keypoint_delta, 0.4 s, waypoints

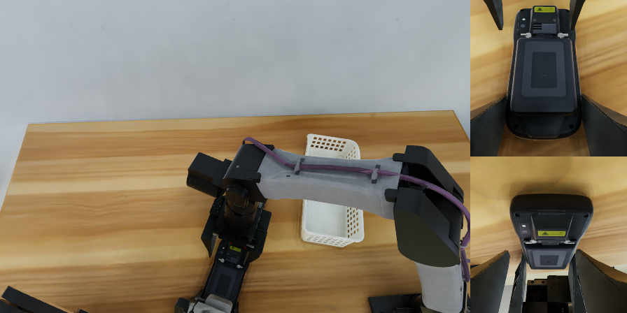R 16 678 186, -7 98 -17, 95 2 -30, 68. L -3 707 104, 31 28 91, 95 0 -32, 72. Camera 725, 4 85 53, 100 -4 0

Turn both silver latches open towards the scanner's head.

R505511501505501498504497497 L499500500460507511538507484
